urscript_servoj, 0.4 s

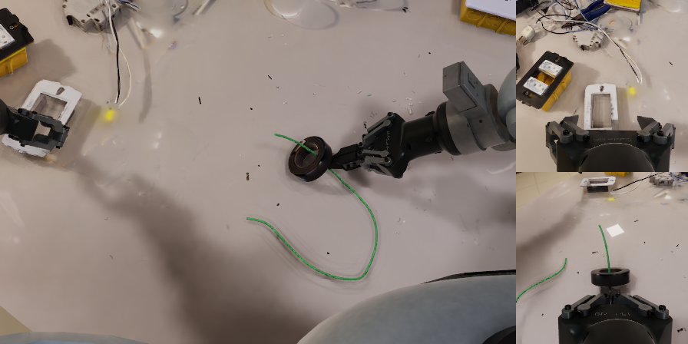R joints -149 -52 60 100 79 8 -15, 395 -62 32, 9 69 -72, 96 -26 -13, 2. L joints 125 3 -55 -112 -83 28 -4, 442 333 78, 48 -25 -84, -44 -90 1, 92. Camera -17 204 868, 42 -17 -89, -8 -98 15
servoj([-2.5983, -0.9092, 1.0511, 1.7424, 1.3799, 0.1362, -0.2687]) # right
rq_move(250) # right
servoj([2.1855, 0.0547, -0.9639, -1.9566, -1.4472, 0.4917, -0.0679]) # left
rq_move(24) # left

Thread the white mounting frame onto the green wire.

rq_move(255) # right
servoj([2.1807, 0.0506, -0.9683, -1.9558, -1.4576, 0.5041, -0.0849]) # left
rq_move(23) # left
